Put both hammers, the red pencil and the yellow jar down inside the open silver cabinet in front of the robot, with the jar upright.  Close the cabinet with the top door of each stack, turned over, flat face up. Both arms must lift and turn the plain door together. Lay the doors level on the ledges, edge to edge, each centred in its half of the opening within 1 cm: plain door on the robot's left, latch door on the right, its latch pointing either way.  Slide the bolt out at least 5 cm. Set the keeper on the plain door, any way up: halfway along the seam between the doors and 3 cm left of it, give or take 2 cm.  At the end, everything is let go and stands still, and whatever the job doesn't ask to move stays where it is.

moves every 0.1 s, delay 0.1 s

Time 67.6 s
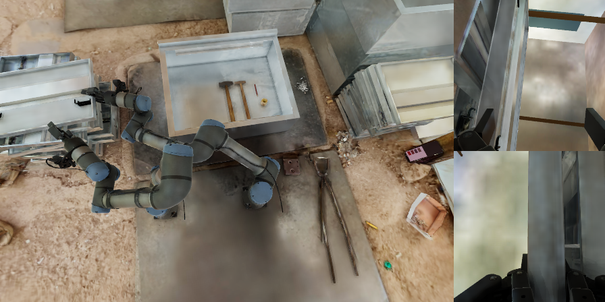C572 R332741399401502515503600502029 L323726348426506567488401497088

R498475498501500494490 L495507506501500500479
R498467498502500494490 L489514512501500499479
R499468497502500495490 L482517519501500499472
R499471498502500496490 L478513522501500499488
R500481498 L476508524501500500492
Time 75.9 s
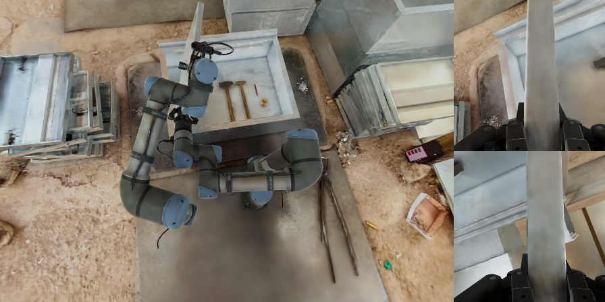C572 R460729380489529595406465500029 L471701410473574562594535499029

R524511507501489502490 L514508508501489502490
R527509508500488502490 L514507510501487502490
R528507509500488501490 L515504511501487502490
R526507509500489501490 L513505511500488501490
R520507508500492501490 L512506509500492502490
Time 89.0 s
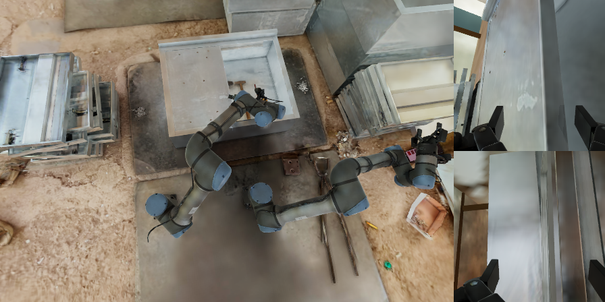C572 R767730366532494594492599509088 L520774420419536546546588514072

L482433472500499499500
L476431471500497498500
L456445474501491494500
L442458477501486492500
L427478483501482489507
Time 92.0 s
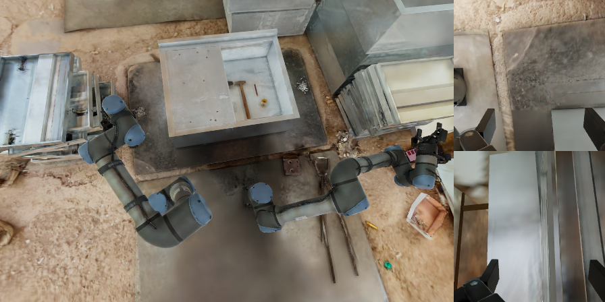C572 R767730366532494594492599509088 L400757346494600495490505599086

hold
hold
R503512499500500500483
R507523498500500500483
R512530504500500500471
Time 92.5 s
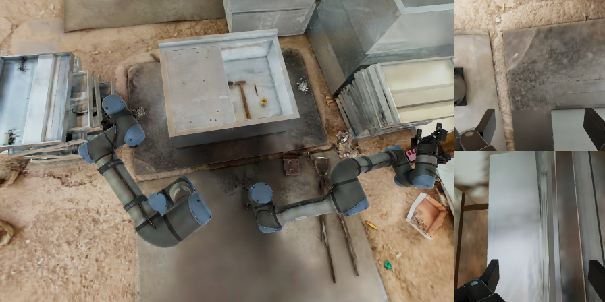C572 R768731366532494594492599509080 L400757346494600495490505599086

R514528512500500501485
R514517524500500501488
R513509531
R511502531
R509503527
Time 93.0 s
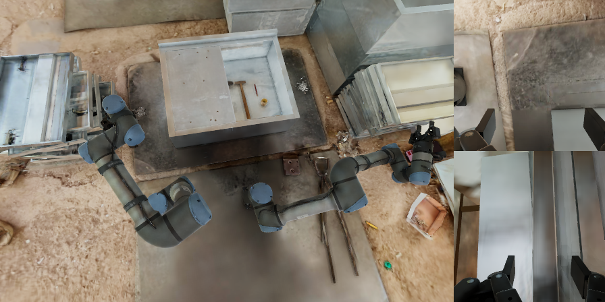C572 R773738374532494594492599509058 L400757346494600495490505599086

R507503520
R506503516
R504503509499500500460
R502503505499500500460
R500504503500499500460
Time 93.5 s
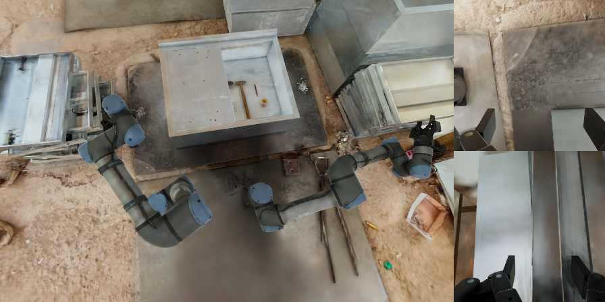C572 R776739381533494594492599509043 L400757346494600495490505599086

R499501502500499500460
R499501502500499500471
R499501501500500500471
R500501501500500500471
hold
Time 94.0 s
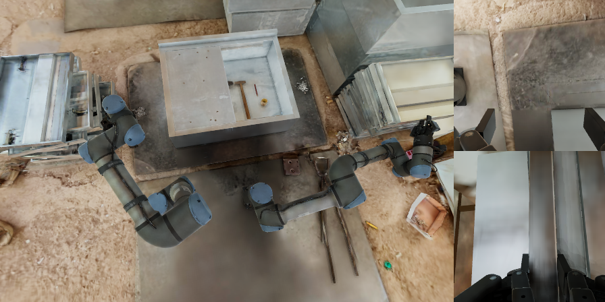C572 R776739381532494595492599509029 L400757346494600495490505599086

hold
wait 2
R501500494
R502499487
R504500480
R505501477
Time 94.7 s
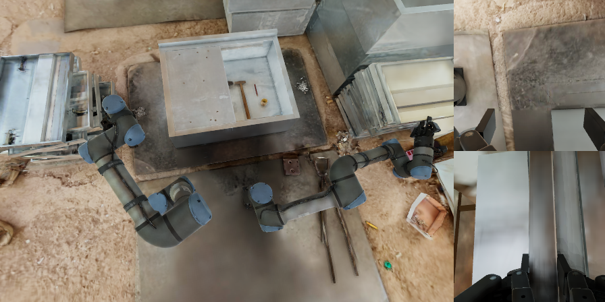C572 R776739378532494595492599509029 L400757346494600495490505599086

R503502485
R501501493
hold
hold
hold
R500500499500500500525
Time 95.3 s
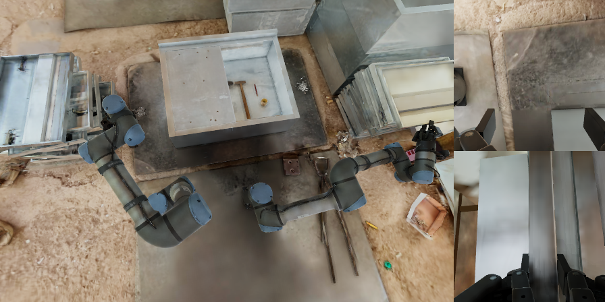C572 R777739374532494595492599509029 L400757346494600495490505599086

R500500499500500500525
R500500500500500500525
R500500500500500500518
R501500500500500500506
hold
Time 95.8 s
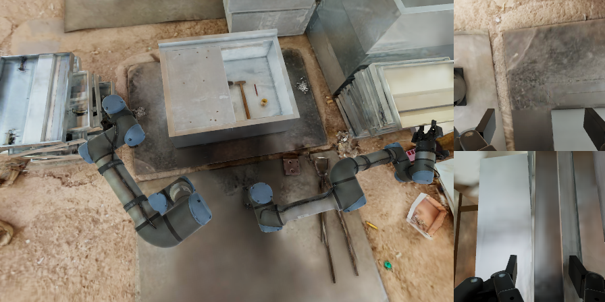C572 R777739374532494595492599509054 L400757346494600495490505599086

hold
R500503500
R500503500
R500502500
hold
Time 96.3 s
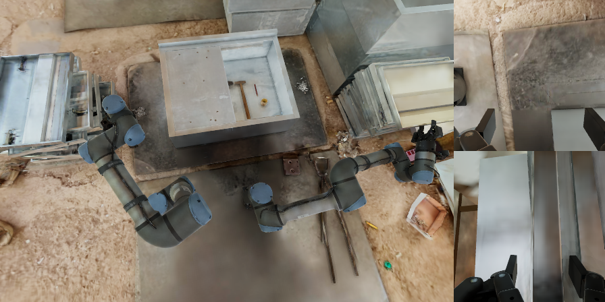C572 R777739374532494595492599509054 L400757346494600495490505599086

hold
R499499508
R497499516
R496499522
R495499522
R497498514
R498499507
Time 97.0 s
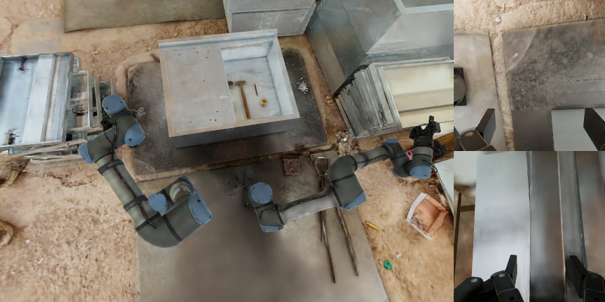C572 R776739381532494595492599509054 L400757346494600495490505599086

R500499500500501499460
R500499500500501500460
R500498500500501500460
R499498501500500500461
R499498501500500500471
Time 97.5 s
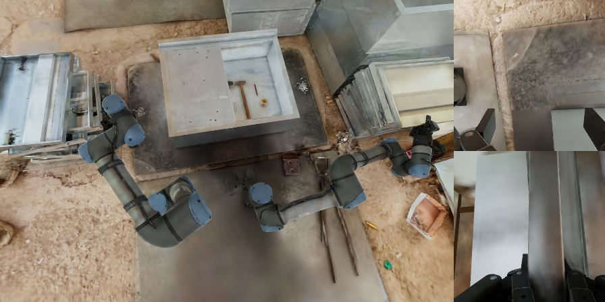C572 R776740381533494594492599509029 L400757346494600495490505599086

R499498501500500499471
R499498501500500499471
R499498501
R499498501
R499498501
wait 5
R501487499
R502475498
R489470494
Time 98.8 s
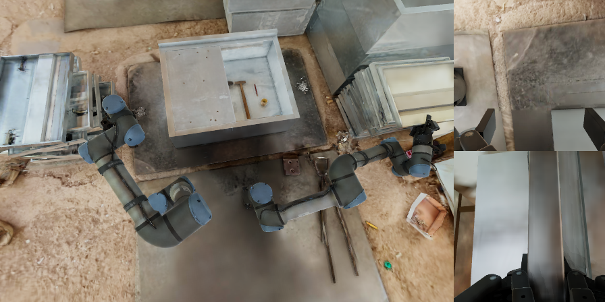C572 R776737382533494594493599509030 L400757346494600495490505599086

R475475489
R457485485
R451490484
R451499486
R456502488
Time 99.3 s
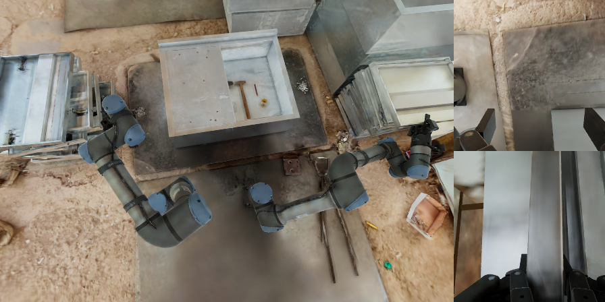C572 R759730376532494594493599509032 L400757346494600495490505599086

R473513494
R486520498
R498521501
R500521501
R502513500500500501523
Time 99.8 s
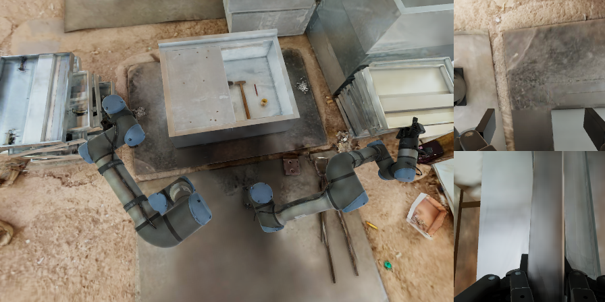C572 R751735375532494594493599509031 L400757346494600495490505599086

R502508500500500501524
R502505500500500501524
R502505500500500501518
R502505499500500501506
R502505500
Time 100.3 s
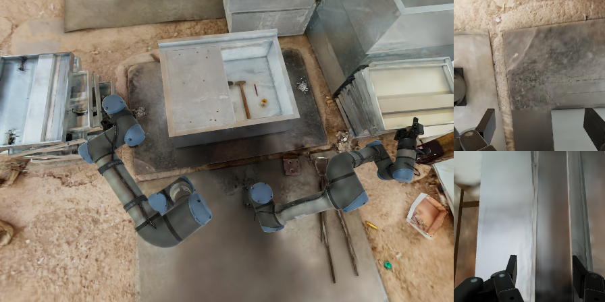C572 R751736375532493594494599509054 L400757346494600495490505599086

R502505499
R502505499
R502505499
R502505500
R502505500
R502505499
R513506501
R524507503
R538508505
R543509505
R547509505
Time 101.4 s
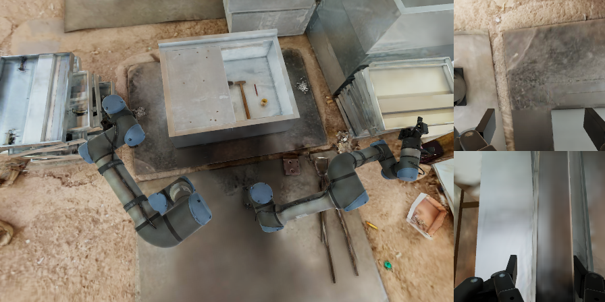C572 R759737377532493594494599509054 L400757346494600495490505599086

R546510506
R537509506
R527508505
R514507502
R507506500
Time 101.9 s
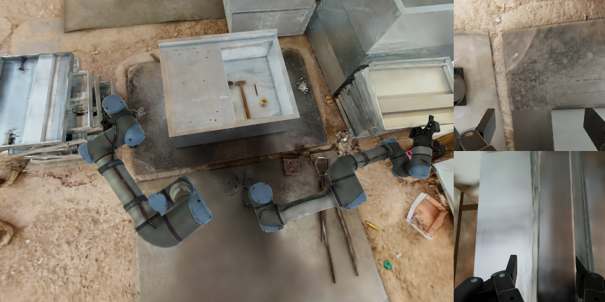C572 R775738380532493594494599509054 L400757346494600495490505599086

R503506499500500502460
R503506499500500502460
R503506499500500501460
R502506499499500501462
R502504499499501500470
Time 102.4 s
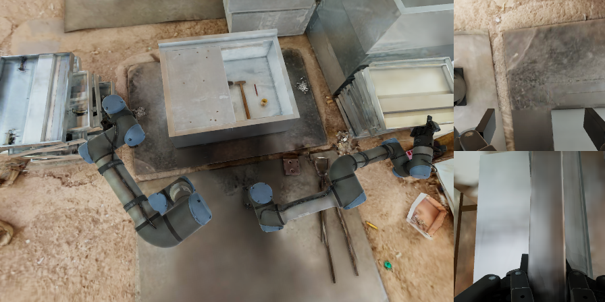C572 R776738380532493594493599509031 L400757346494600495490505599086

R501503499499501501470
R502501498500501500470
hold
hold
R501503499
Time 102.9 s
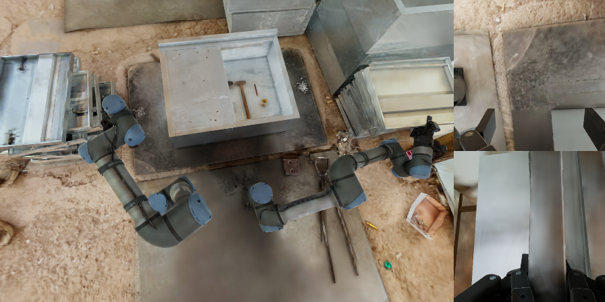C572 R776739380533494594493599509030 L400757346494600495490505599086

R501503499
R501502499
R501502499
R501502499
R501502499
R501502499
R501502499
R501502500
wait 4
R498488499
R496476498
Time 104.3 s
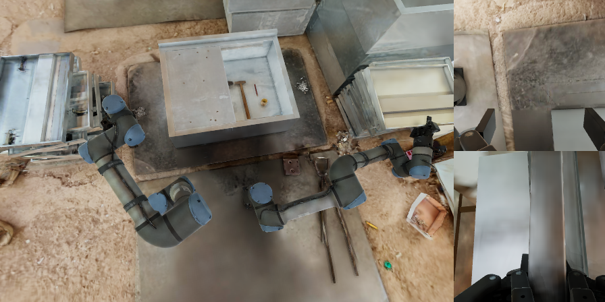C572 R776739380533494594493599509030 L400757346494600495490505599086

R491459497
R488450496
R476450495
R466455495499499499490
R446464495498499498490
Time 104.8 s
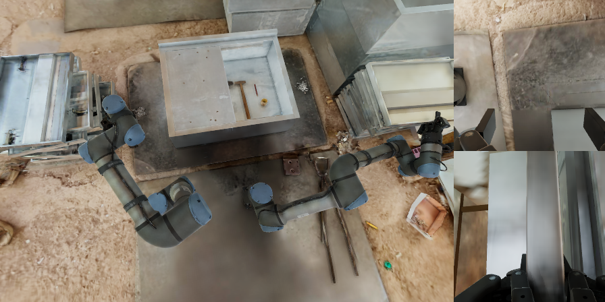C572 R769722378533495594492599508030 L400757346494600495490505599086

R433468495497499497490
R419474495497499496490
R416475495497499496490
R413477495497498496490
R413478495497499497490
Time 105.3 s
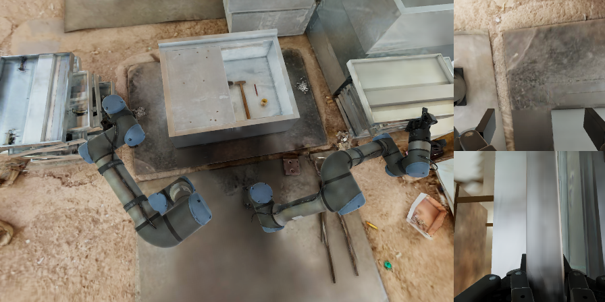C572 R740712376531498595496600503030 L400757346494600495490505599086

R413477495496499496490
R412478495496499496490
R413479497494498496490
R412482500493498497490
R413484506489498496490
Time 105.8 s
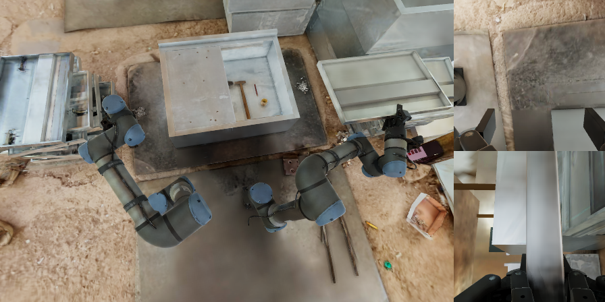C572 R701704374529504596500600496030 L400757346494600495490505599086

R413486509487498496490
R419489514482496495490
R423492516480494495490
R440496518476490493490
R452498518475488492490
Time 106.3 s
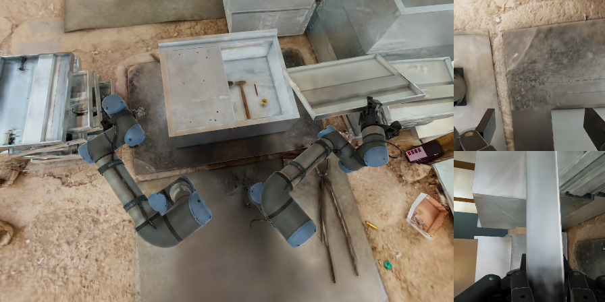C572 R662700380523530593509594467030 L400757346494600495490505599086

R473499516475485490490
R480500514477483489490
R493501510479480489490
R495502509480479489490
R499501508482478488490
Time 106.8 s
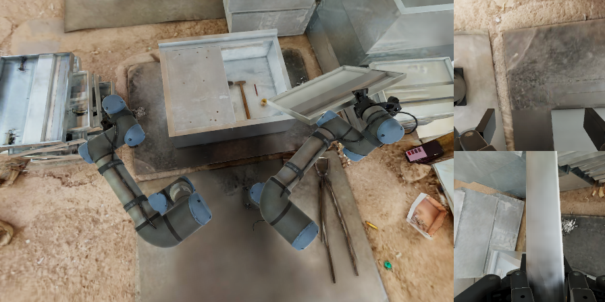C572 R654701386507560580536573442030 L400757346494600495490505599086

R498502508483477487490
R499502509485476486490
R498501509486476486490
R496501510489475485490
R494501511489475485490
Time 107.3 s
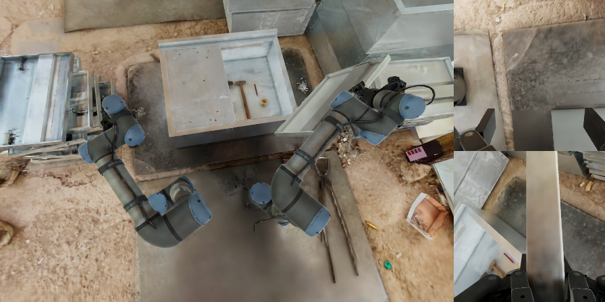C572 R654703389495577563570548447030 L400757346494600495490505599086

R491503516491474485490
R488502522492474485490
R483505530494473485490
R479505536495473484490
R475509546497474484490
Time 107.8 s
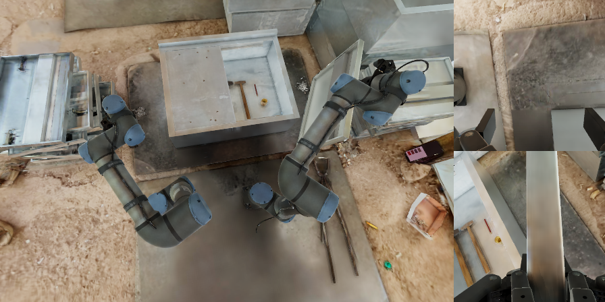C572 R649704398492585551593525473030 L400757346494600495490505599086

R472510553498476485490
R470513561499480488490
R470514565500484490490
R471515568502488492490
R471515569503491494490
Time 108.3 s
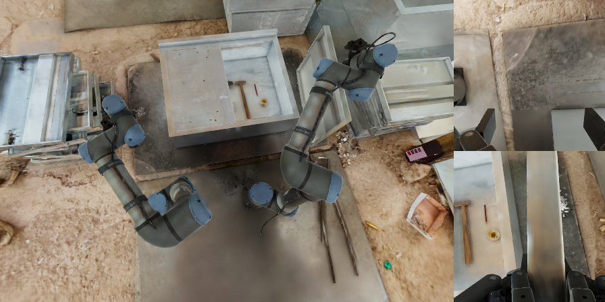C572 R636711423493588546600505505029 L400757346494600495490505599086

R472515568503492495490
R473515568503493495490
R475514562503494495490
R477512558503495496490
R482509544502496498490
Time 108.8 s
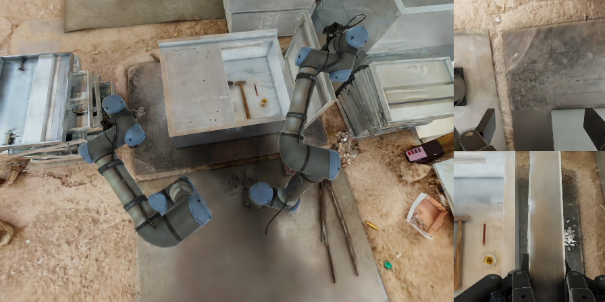C572 R623719455495587549598496517029 L400757346494600495490505599086

R486506535501497498490
R493503517
R496500508
hold
hold
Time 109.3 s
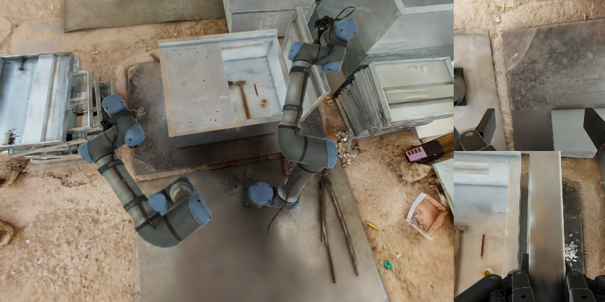C572 R619721464495587549598494520029 L400757346494600495490505599086

hold
hold
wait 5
R491500498501500499490
R482499497502499498490
R473499495502499496490
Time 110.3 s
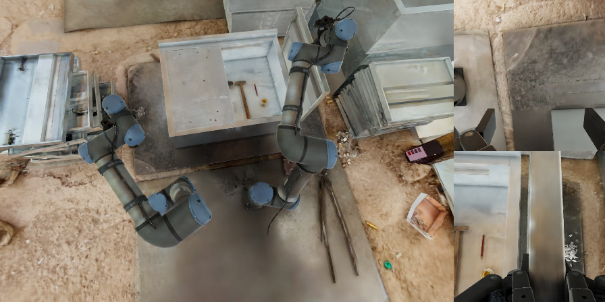C572 R618720464496586550598494520029 L400757346494600495490505599086

R473498495502499496490
R469501494503500491490
R466502494504501487490
R458506494504501481490
R456508493504501479490
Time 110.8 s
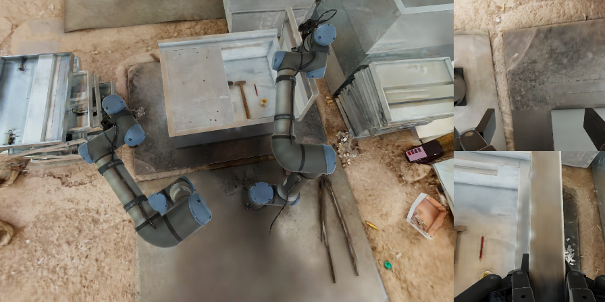C572 R604721461507584554596479519029 L400757346494600495490505599086

R455512493504501477490
R456515493504501477490
R458518494504501477490
R460521494504501477490
R462524495504501477490
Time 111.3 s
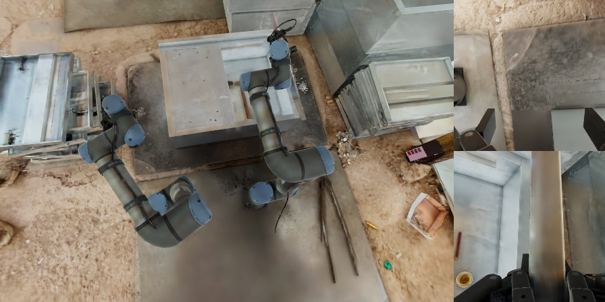C572 R584728457539570560581443514029 L400757346494600495490505599086

R463527495504501477490
R466530496504501477490
R467532496504501477490
R471537497503501480490
R473540498502501482490
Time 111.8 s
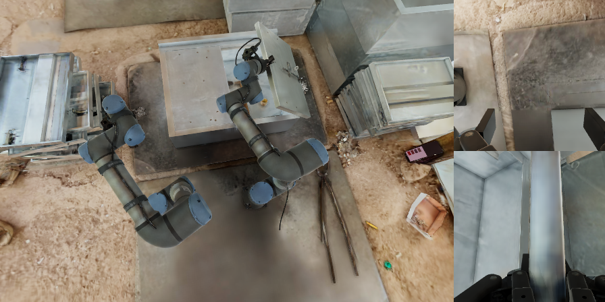C572 R570739455560550563559420508029 L400757346494600495490505599086

R479544499501501489490
R482546500500500494490
R485547500
R485548501499499500468
R485546501499500500466
